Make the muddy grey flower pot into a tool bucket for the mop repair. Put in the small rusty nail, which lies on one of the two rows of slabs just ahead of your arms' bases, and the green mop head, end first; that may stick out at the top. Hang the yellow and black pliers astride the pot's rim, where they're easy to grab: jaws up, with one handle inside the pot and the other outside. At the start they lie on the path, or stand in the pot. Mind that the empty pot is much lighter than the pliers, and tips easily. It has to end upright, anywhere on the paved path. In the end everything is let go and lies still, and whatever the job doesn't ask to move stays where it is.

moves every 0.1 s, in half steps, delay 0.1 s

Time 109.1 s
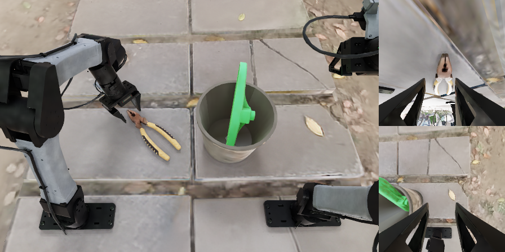C562 R586606344497589546600503501050 L454672349525594475571500570058

L510524510
L510522510
L510520514
L508520513
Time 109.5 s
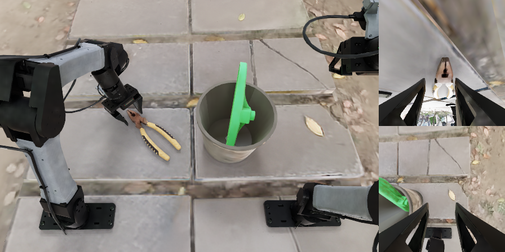C562 R586606344497588547600503501050 L455675349525594476571499570058

L507520510
L506514509
L507508510
L507504510
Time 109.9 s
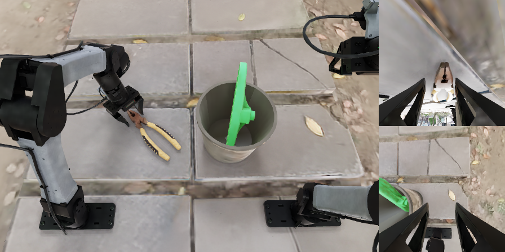C562 R586606344497588547600503501050 L456677349525594477571499570058

L506504509
L505504506
L505502506
L504502505
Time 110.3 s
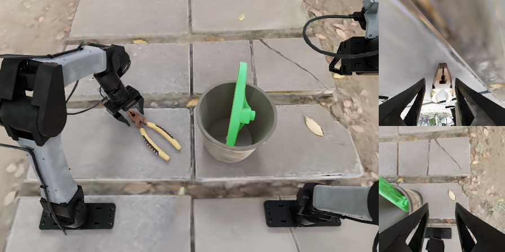C562 R586606344497588547600503501050 L456677349525594477571498571058

L504502505
L503500502
hold
hold
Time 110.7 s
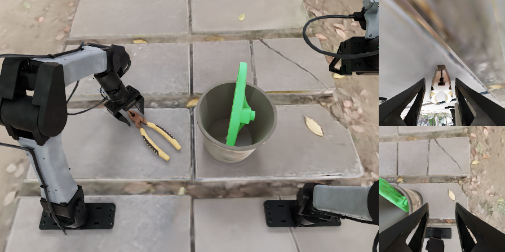C562 R586606344497588547600502501050 L456678350526594478571498571058

hold
hold
L500498500500500500460
L500498500500500500460
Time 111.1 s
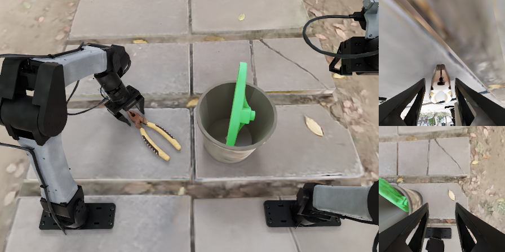C562 R586606344497588547600502501050 L456678350526594478570497571040

L500498500500502500460
L500498500499502502467
L500498500499502502467
L500498500499502502466
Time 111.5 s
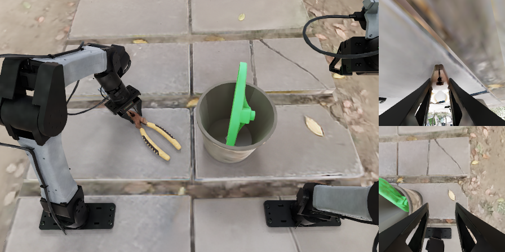C562 R586606344497588547600502501050 L456678350526594478570497571035

hold
hold
hold
hold
hold
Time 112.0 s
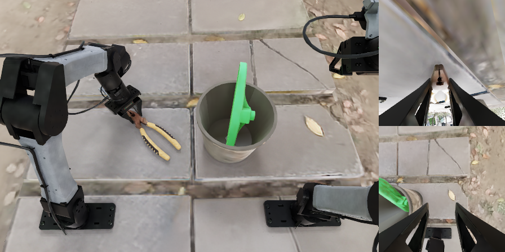C562 R586606344497588547600502501050 L456678350526594477571498571035

hold
L498478499502502501490
L498456499506502502490
L498428499514508508490
L501404496523514509490
